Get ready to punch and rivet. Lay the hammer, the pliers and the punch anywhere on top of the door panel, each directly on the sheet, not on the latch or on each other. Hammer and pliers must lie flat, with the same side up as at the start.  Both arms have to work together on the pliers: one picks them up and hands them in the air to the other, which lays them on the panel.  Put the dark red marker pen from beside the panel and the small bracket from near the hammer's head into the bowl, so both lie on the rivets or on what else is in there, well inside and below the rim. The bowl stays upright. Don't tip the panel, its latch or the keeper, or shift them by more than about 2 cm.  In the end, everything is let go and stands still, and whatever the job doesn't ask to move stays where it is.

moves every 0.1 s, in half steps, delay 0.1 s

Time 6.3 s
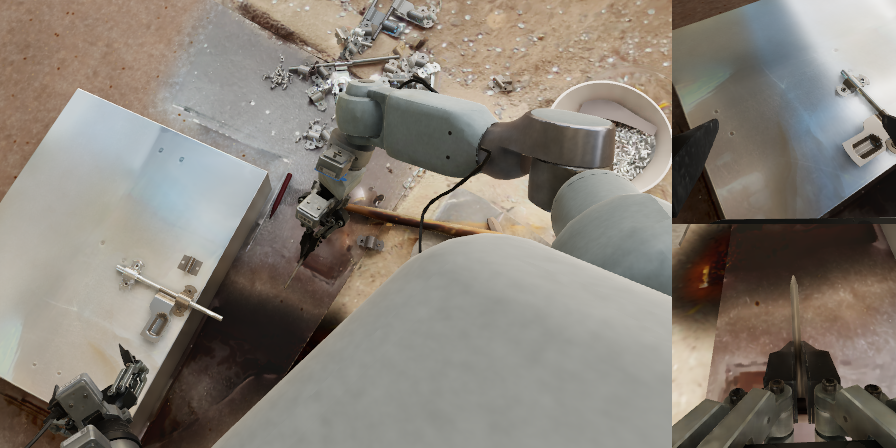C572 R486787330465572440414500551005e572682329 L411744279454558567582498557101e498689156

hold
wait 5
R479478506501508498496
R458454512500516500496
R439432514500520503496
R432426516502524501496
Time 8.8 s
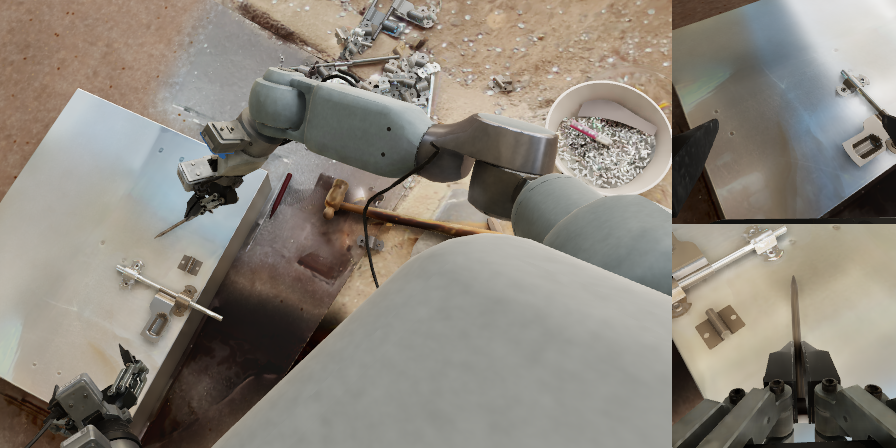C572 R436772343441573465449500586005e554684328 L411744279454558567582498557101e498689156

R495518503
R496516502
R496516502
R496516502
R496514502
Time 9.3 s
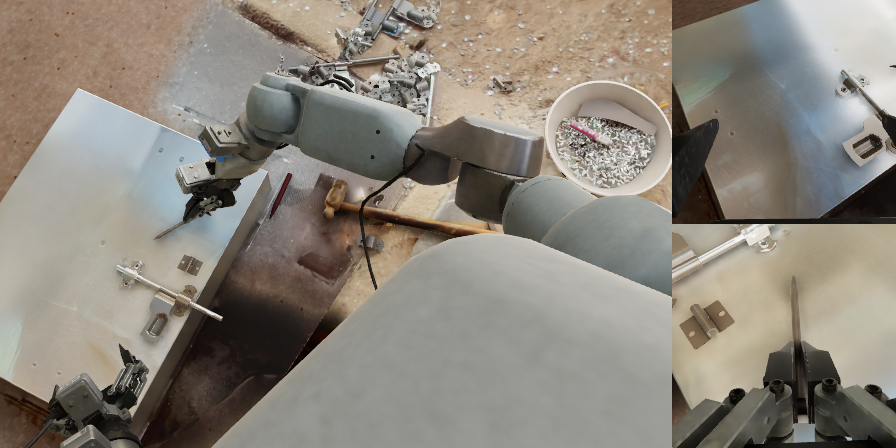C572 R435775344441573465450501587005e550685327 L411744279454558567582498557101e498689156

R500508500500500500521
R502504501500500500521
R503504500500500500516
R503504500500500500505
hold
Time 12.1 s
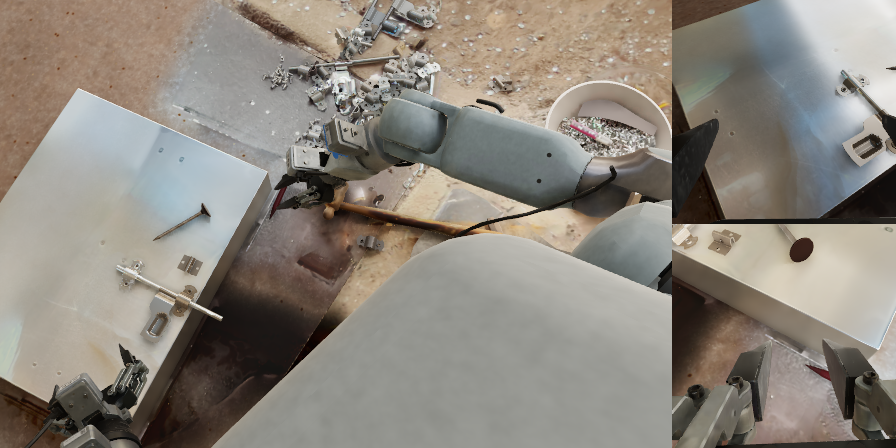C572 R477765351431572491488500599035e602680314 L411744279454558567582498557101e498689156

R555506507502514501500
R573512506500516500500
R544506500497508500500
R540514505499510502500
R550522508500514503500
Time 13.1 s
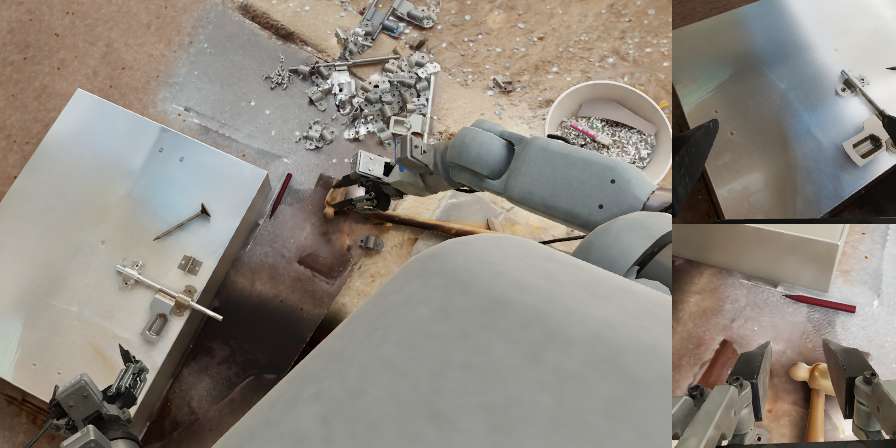C572 R501773355429570507509500600035e616675302 L411744279454558567582498557101e498689156

R539534504498512499500
R528528508500510500500
R522526505499508502500
R524528502497508500500
R520522504500506500500
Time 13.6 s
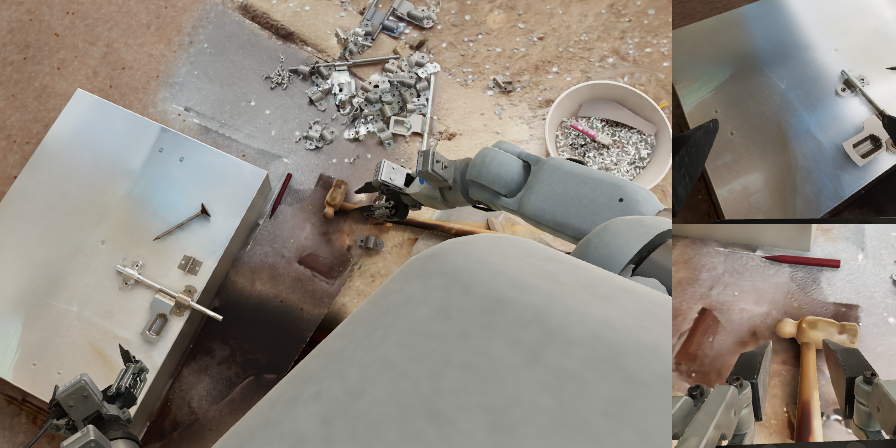C572 R510782356430570513519500598035e617676296 L411744279454558567582498557101e498689156

R514518502500504500500
R512516502500504500500
R510514503
R510512501498504499500
R510512501
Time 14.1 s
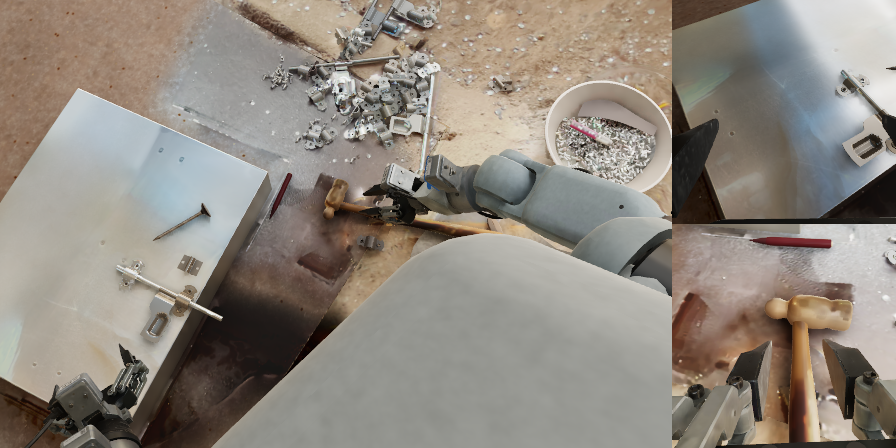C572 R513786357431570516522500597035e616678295 L411744279454558567582498557101e498689156

R507512501499504502500
R504508501
hold
hold
hold
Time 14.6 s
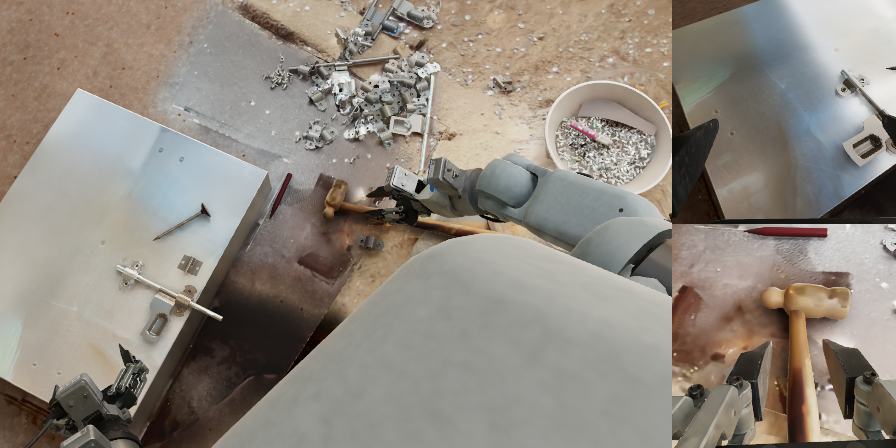C572 R515788357431570517524501597035e615679294 L411744279454558567582498557101e498689156

hold
R492520504
R484542507
R482546503
R486540501
R492526501
R496518499
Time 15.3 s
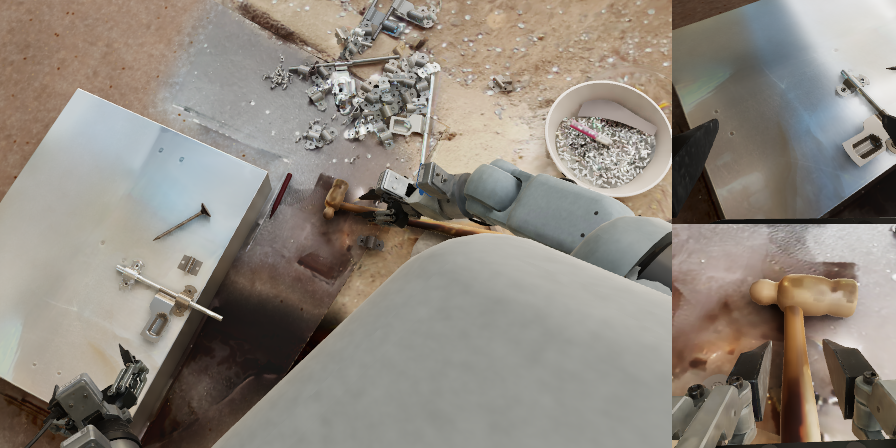C572 R511796359431570517525501597035e609683295 L411744279454558567582498557101e498689156

R497512500
R496510499
R497506497500498500465
R498502496500498500465
R500502494498498499476
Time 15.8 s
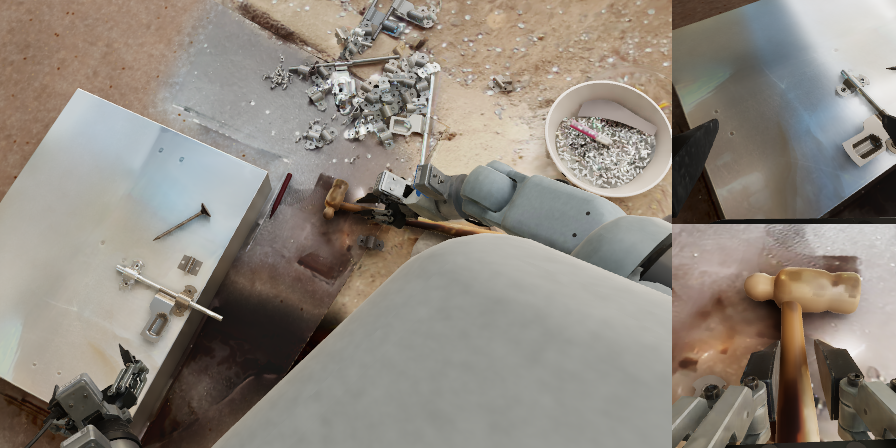C572 R511798359431570517525501597021e607685296 L411744279454558567582498557101e498689156

R500502497498500499482
R500500497500500500482
R500500497500500500482
R500484497
R500468497
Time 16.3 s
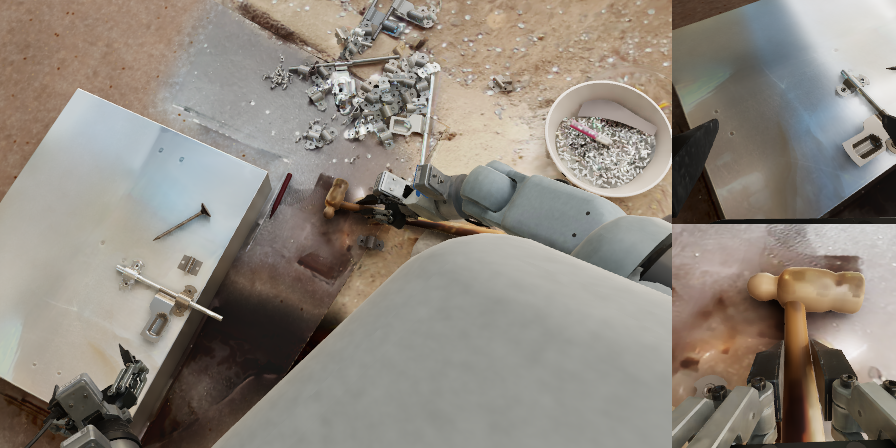C572 R511798358431570517525501597019e608684296 L411744279454558567582498557101e498689156

R496442502
R489422509
R488444511
R488472508
R493490505
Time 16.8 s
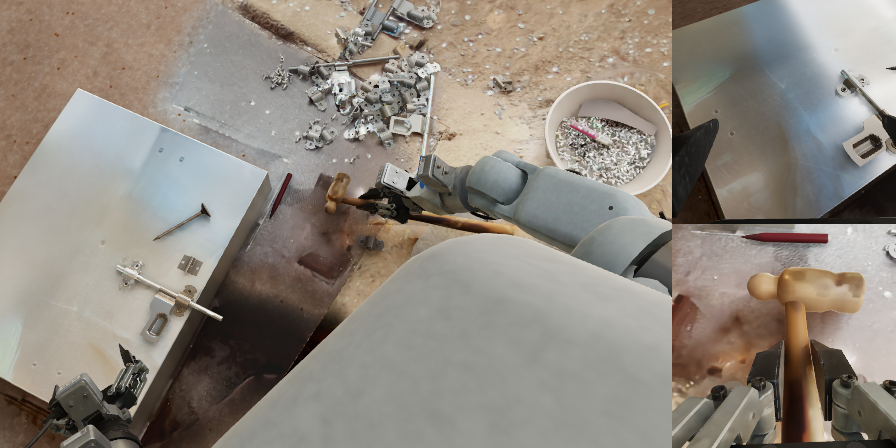C572 R511789358431571517524501597019e614680295 L411744279454558567582498557101e498689156

R495492503
R493490505
R495490506
R495492506
R499496504
R499498502
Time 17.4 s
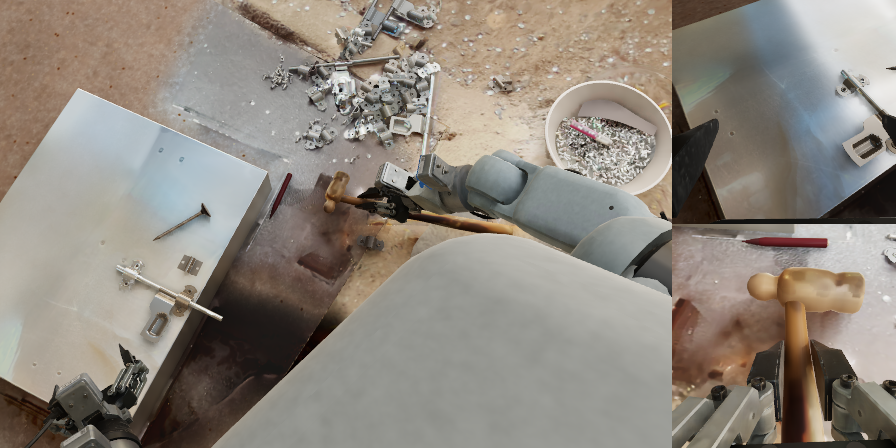C572 R511788358431570517525501597019e614680295 L411744279454558567582498557101e498689156

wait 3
R475472505
R450446510
R423420517503500503490
R414412519503502503490
R417428514
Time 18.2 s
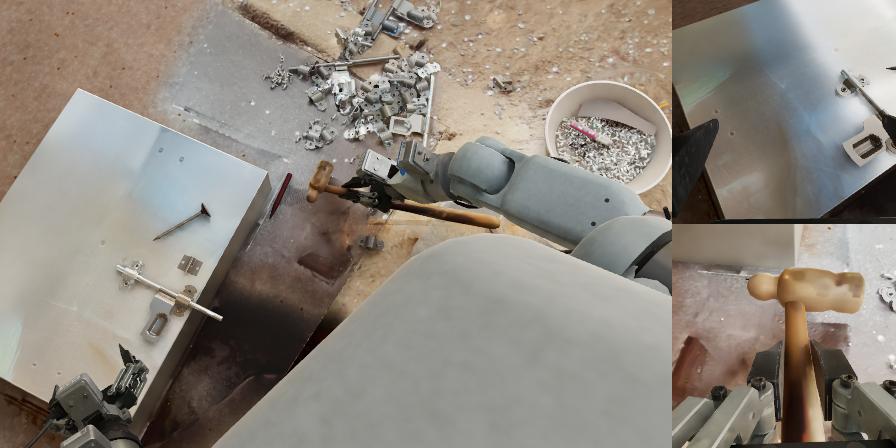C572 R501778360432571518526501597019e613680297 L411744279454558567582498557101e498689156

R423448514
R429464511500502503490
R452478504
R449486504
R440496510
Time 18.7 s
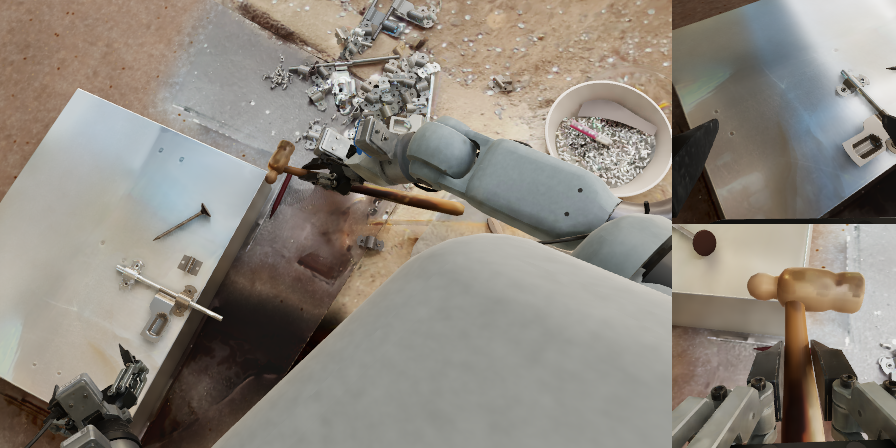C572 R485767364431570519527500596019e606684300 L411744279454558567582498557101e498689156

R423492514
R450496510
R453502510500502500490
R441508511
R424502509500502503490
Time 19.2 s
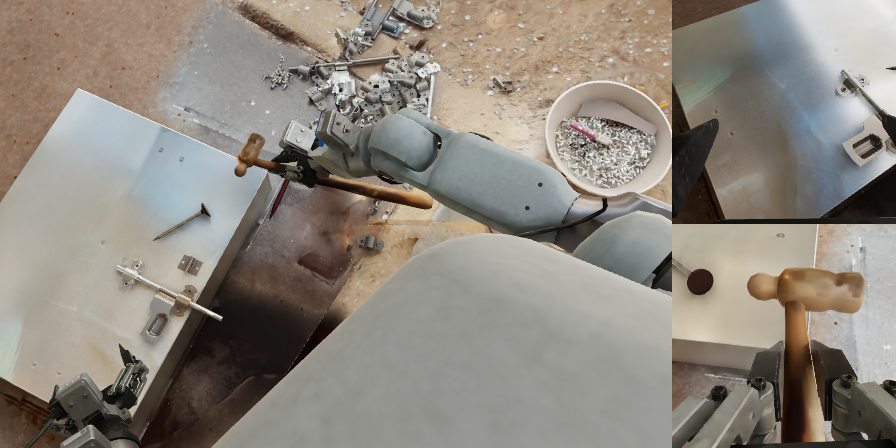C572 R471766367431569520528500596019e596689303 L411744279454558567582498557101e498689156

R450500510
R453504510e462506523
R440508512e450506529
R424502512
R450502507
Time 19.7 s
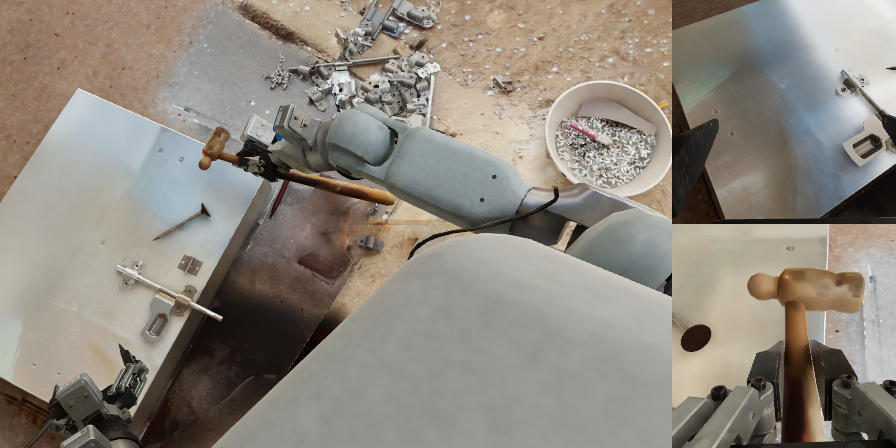C572 R455766369430568521529501596019e583692308 L411744279454558567582498557101e498689156

R453504510500502500490
R440508512
R424502509
R450502510
R454504511501502498490
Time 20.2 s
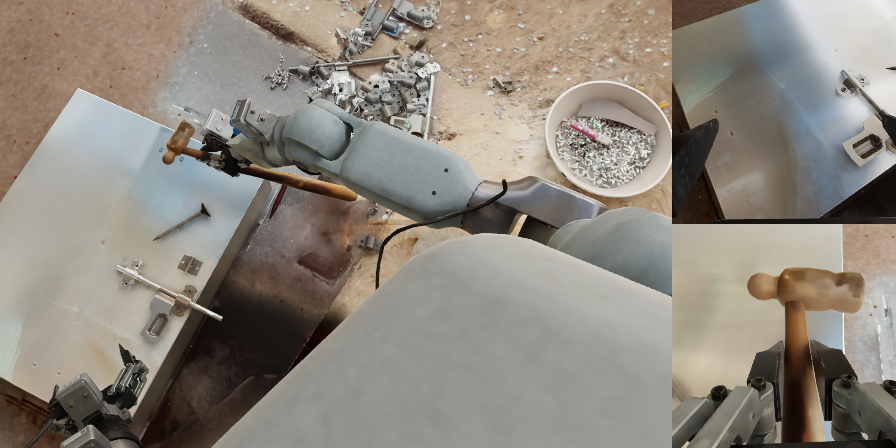C572 R440765372429568521530501596019e568694311 L411744279454558567582498557101e498689156

R441508511
R423502508e430490525
R447500510500502500490e454488524
R452504514
R441508511
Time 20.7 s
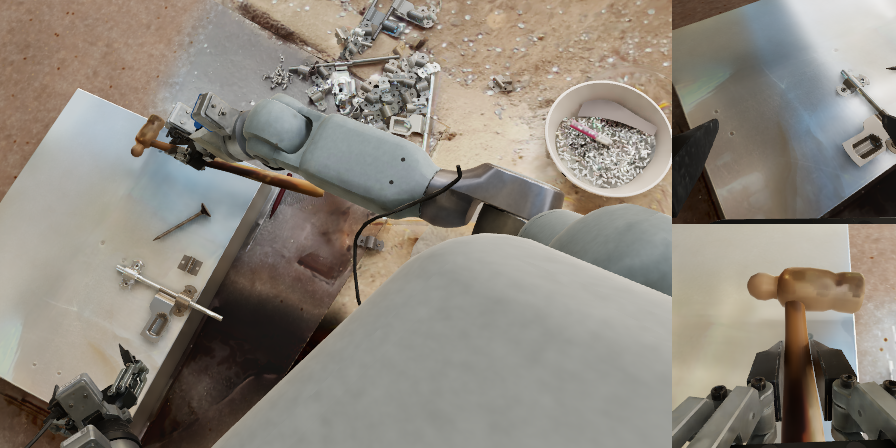C572 R426766375430568523532501595019e555693315 L411744279454558567582498557101e498689156

R424500509
R450500510502500501490
R455514510
R455526510e441474518
R450520507e436470520
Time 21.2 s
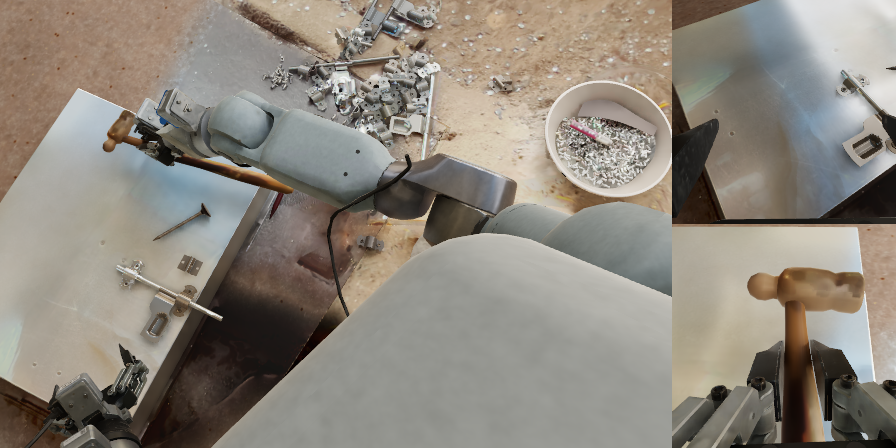C572 R412768378430567523532501595019e541690317 L411744279454558567582498557101e498689156

R461516512501502498490
R478524508
R486528501
R492524501
R494518500e480484512
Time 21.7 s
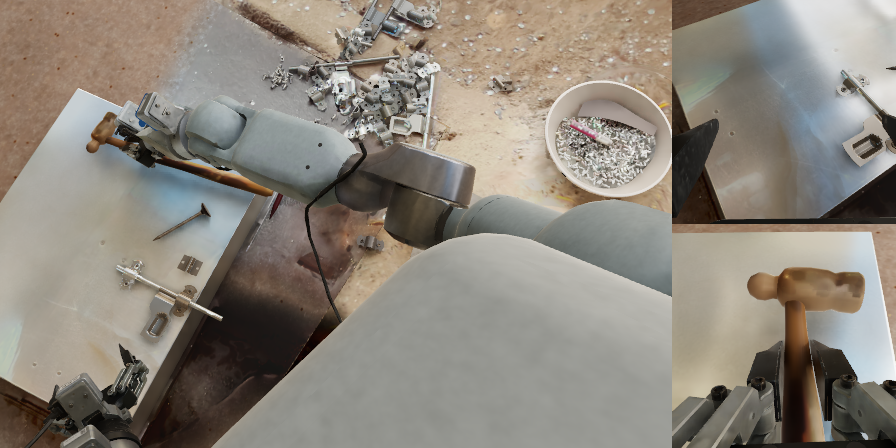C572 R404772379430567524534501594019e528685319 L411744279454558567582498557101e498689156

R493514499e481482513
R495516503
R495516503
R493514499
R496508499501498498522
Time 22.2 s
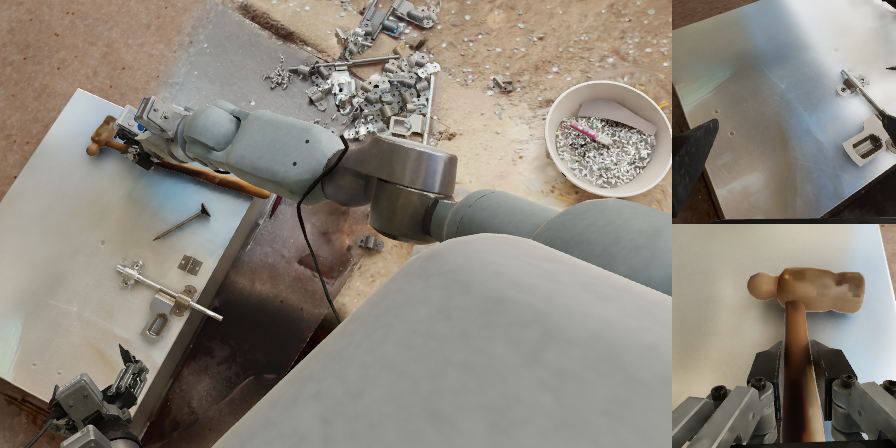C572 R403776380430567524534501594019e524682320 L411744279454558567582498557101e498689156

R497502500501498498522
R498500499501498498518
R504510495500498497506
R505512494
R507510495
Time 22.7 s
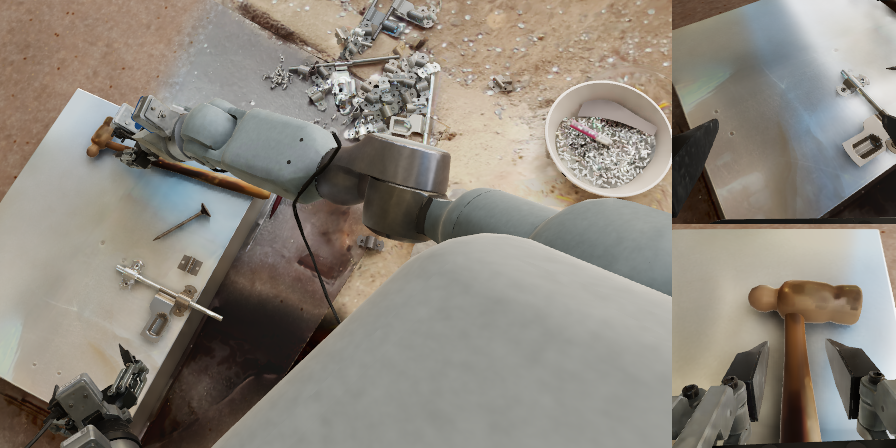C572 R402775380429566524533500594039e522681320 L411744279454558567582498557101e498689156

R504506495
R503504497
R501504498
hold
hold
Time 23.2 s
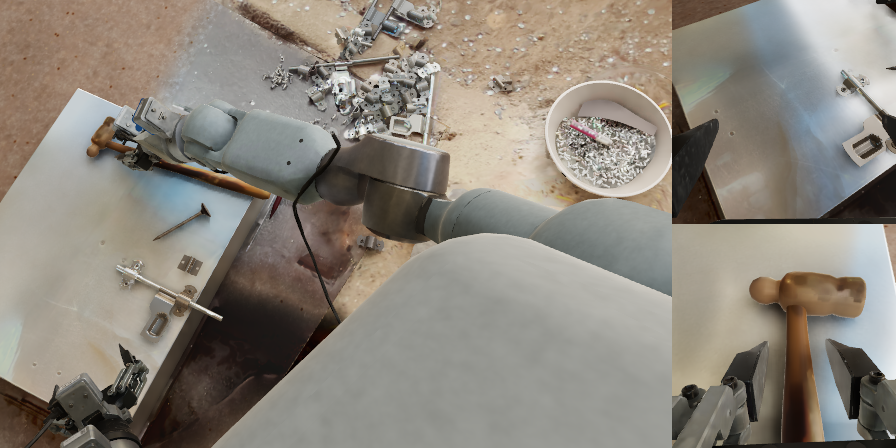C572 R402777380430567524533500595039e522681320 L411744279454558567582498557101e498689156

hold
hold
R504468498501494498500
R508436496502488494500
R515424497506476492500
R516428487508466491500
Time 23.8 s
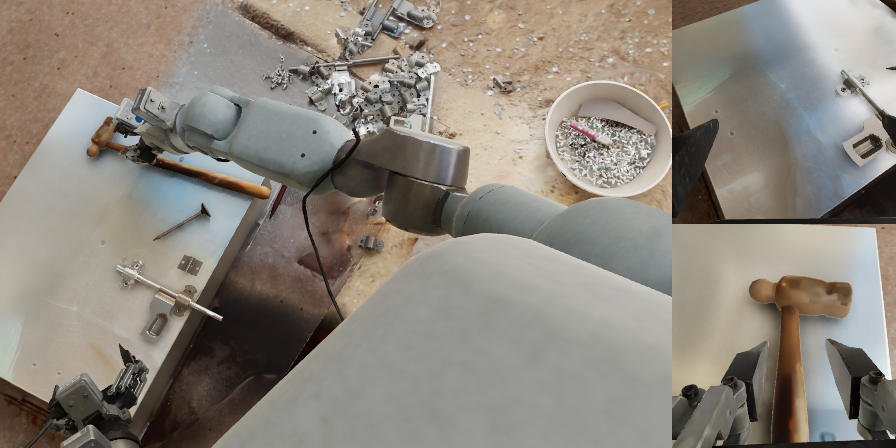C572 R405770380432570520527498596039e529681324 L411744279454558567582498557101e498689156

R543460492507464488486
R561480496507466488486
R545496499505480491490
R544498498505480491500e534478531
R556498489503472490500e540472536
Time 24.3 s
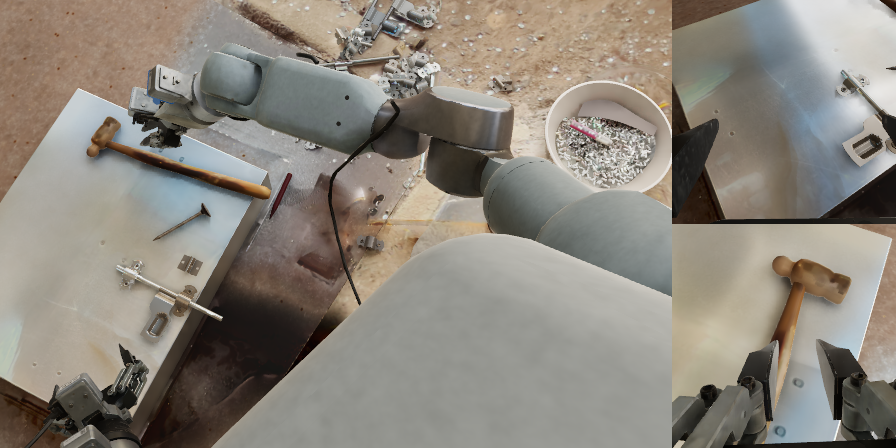C572 R416763378435576506500492600026e541677334 L411744279454558567582498557101e498689156

R554500504505480491500
R552502500505480491500
R557502488506470490500
R551502501505478491500
R550500500505480491500
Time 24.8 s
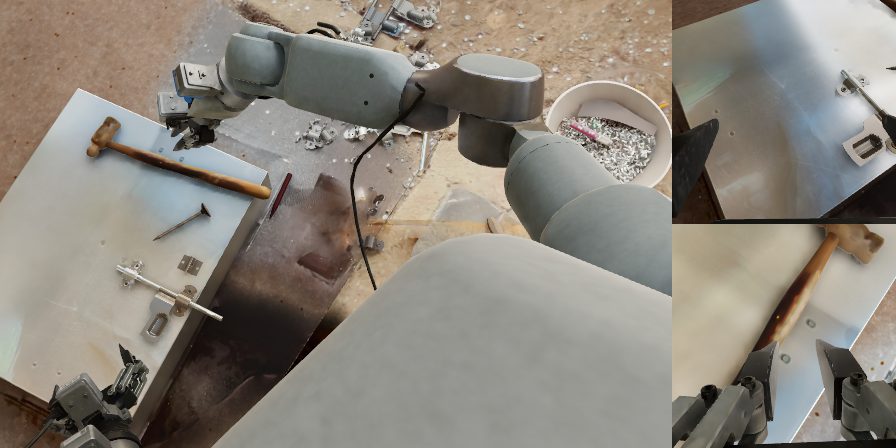C572 R431764377442582495477489597026e549671341 L411744279454558567582498557101e498689156

R560502493506472490500
R551502501505480491500
R551504498505480491500
R560504490506472490500
R552504500505480491500
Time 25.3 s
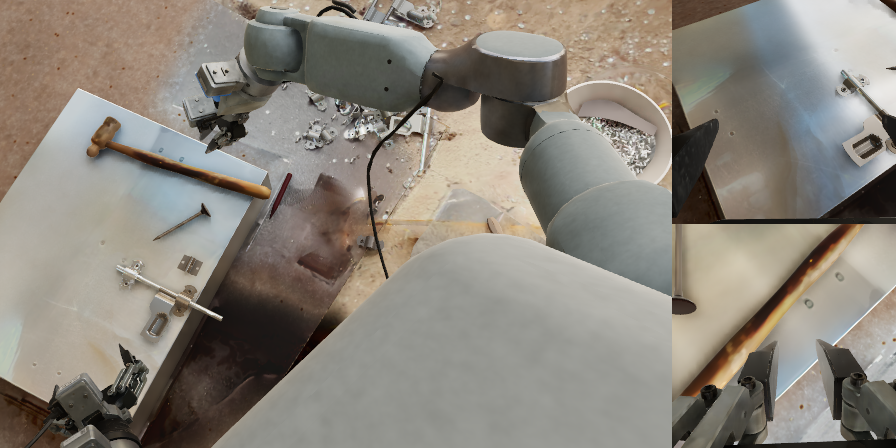C572 R445765376452587488456488589026e555666345 L411744279454558567582498557101e498689156

R550506500505478491500
R558510494505472488500
R550510500503480490500
R550514500504480493500
R561522496506472490500
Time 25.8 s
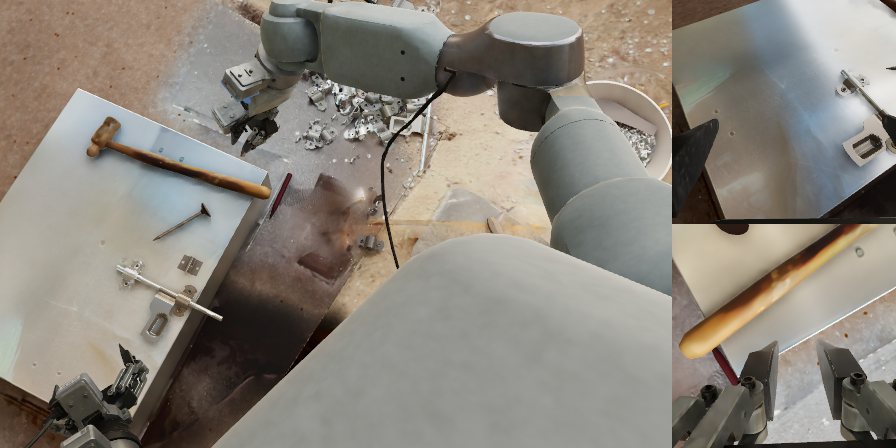C572 R459768375462591482437489577026e558662348 L411744279454558567582498557101e498689156

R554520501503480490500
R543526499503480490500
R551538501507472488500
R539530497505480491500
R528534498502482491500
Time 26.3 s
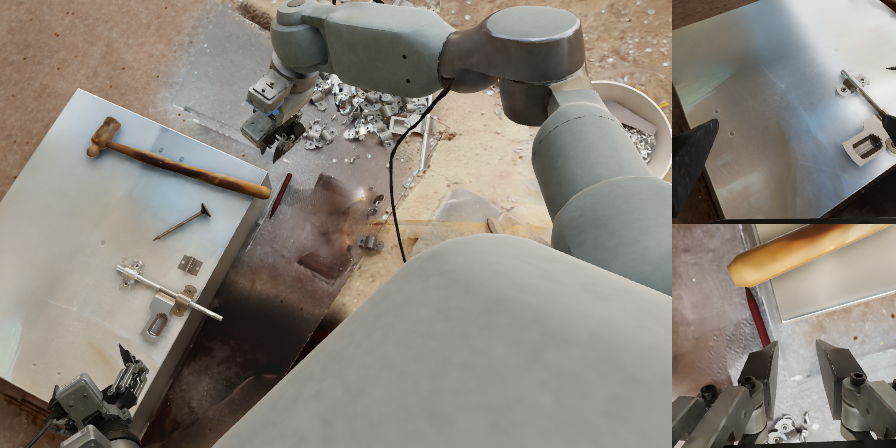C572 R472775374476595480421493561026e558661349 L411744279454558567582498557101e498689156

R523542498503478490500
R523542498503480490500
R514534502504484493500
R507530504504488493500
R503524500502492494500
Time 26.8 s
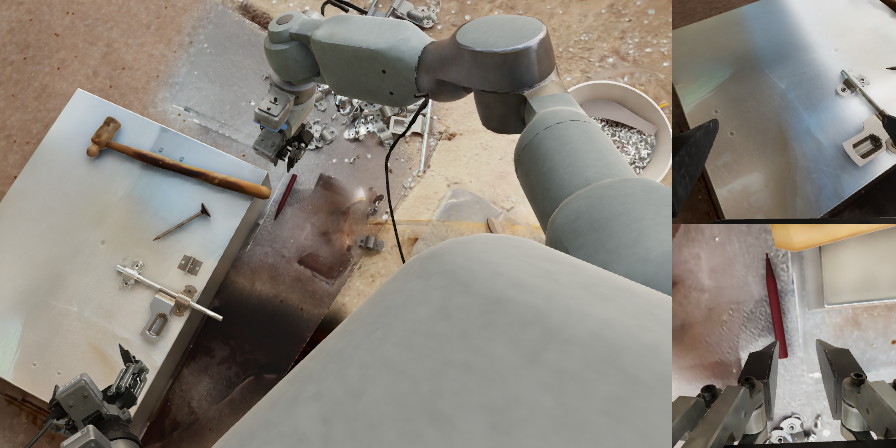C572 R476784373486597479411498546026e551663347 L411744279454558567582498557101e498689156

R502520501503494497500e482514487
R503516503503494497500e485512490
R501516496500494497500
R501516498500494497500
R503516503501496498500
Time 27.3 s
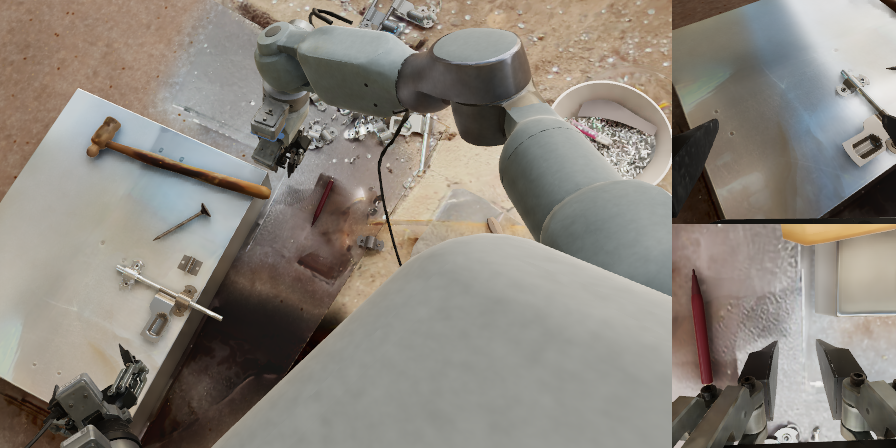C572 R476789372491597479408500539026e545665345 L411744279454558567582498557101e498689156

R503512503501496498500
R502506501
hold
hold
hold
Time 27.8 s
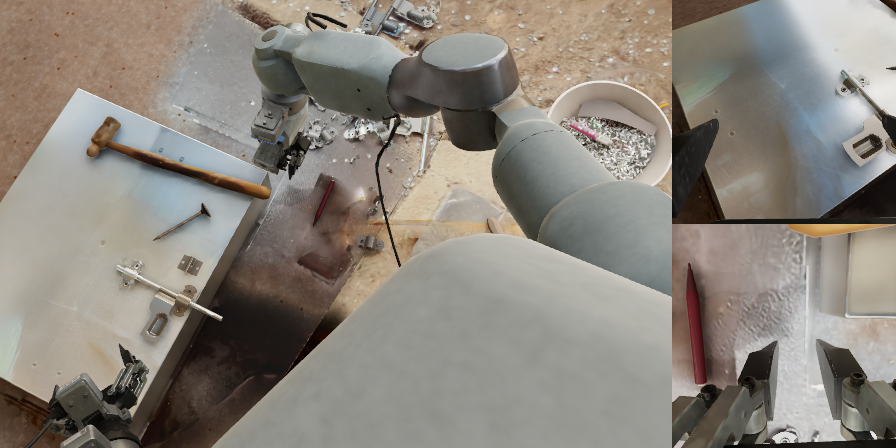C572 R477791372493598480407501537026e544666344 L411744279454558567582498557101e498689156

hold
R527500489
R555500475
R550504474
R540504465499500502500
R546504463
R566506462
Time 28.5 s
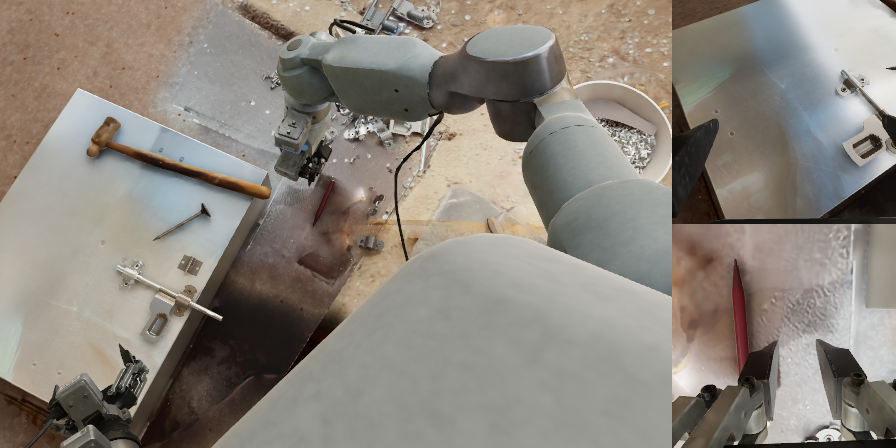C572 R486791369492598481407500538026e555665346 L411744279454558567582498557101e498689156

R541524467
R517540473
R507538482
R508530494
R503518500
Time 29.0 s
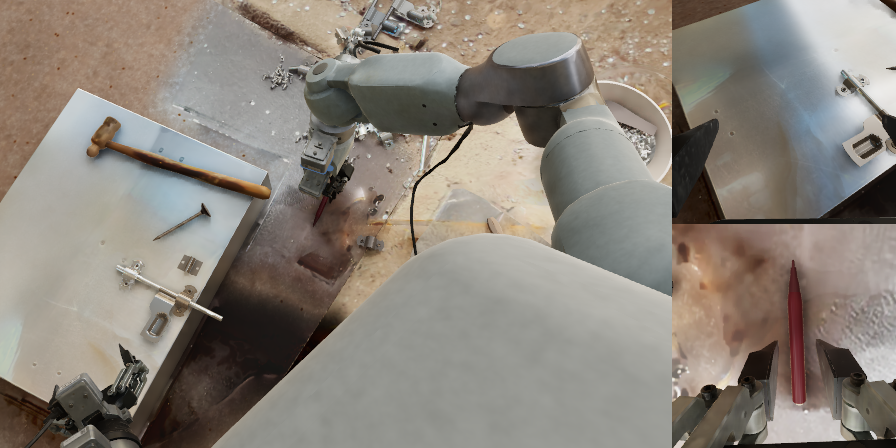C572 R496797363492598480407500538026e564667345 L411744279454558567582498557101e498689156

R501512498
R503506500500502500474
R501504498500500500474
R501502498500500500485
R501502498500500500492
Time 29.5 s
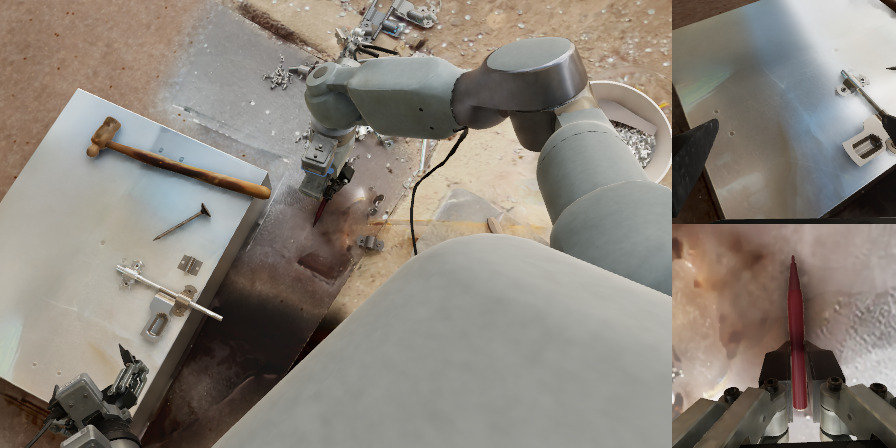C572 R496799363492598480407500538009e563667344 L411744279454558567582498557101e498689156

R501502498500500500492
R500502500500500500492
R500486500
R501470498
R498444499
R491430498
R488452498e525488505
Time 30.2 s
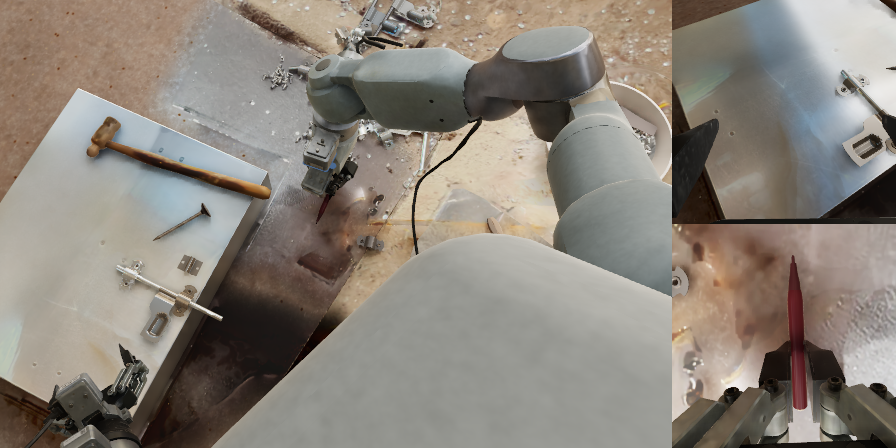C572 R497792363493598480408501538009e566665346 L411744279454558567582498557101e498689156

R490482497e508502496
R495498493
R498500496
hold
hold
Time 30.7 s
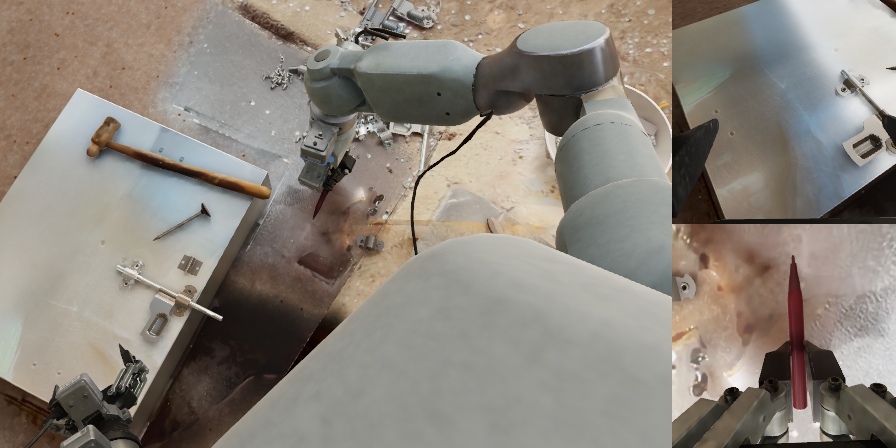C572 R496788363492598480408500538009e570663346 L411744279454558567582498557101e498689156

hold
R527490502500512500492
R556482508500522500492
R552486510500516500492
R546484504500516500492
R551478504499522502492
R569478511500526500492
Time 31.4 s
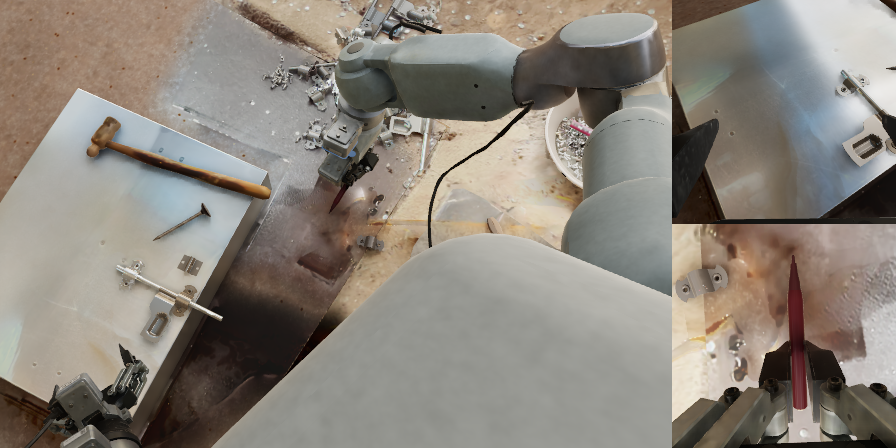C572 R507784364489598481415501552009e582659346 L411744279454558567582498557101e498689156

R566478508500526500492
R563478506500524500492
R565478510500524500492
R566478508500526500492
R568478510502526501492
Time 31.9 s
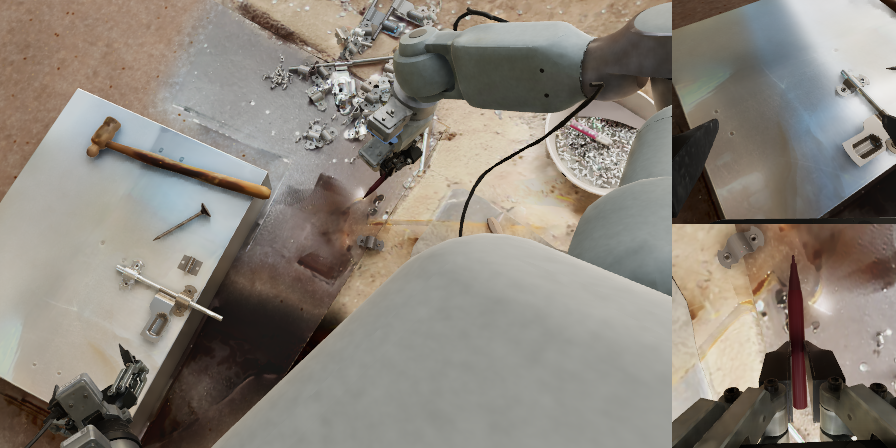C572 R525779367485598484429501571009e598650344 L411744279454558567582498557101e498689156

R568480510500524500492
R569482508500524500492
R568484510500524500492
R573486509501524498492e544464479
R572490511501526498492e538466480
